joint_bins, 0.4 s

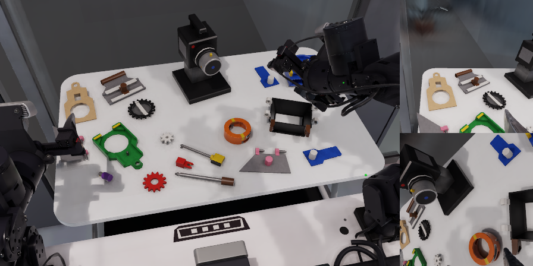R joints 21 48 30 -17 0 54, 275 -201 180, 75 28 -61, -27 -71 -65, 76. L joints -2 -1 0 -4 8 -7, 243 257 177, 97 -22 -14, -20 -97 16, 88. Camera -271 78 698, 64 -12 -76, -19 -98 0

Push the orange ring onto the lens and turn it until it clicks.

132 160 151 108 120 180 218 128 128 128 128 128 128 255
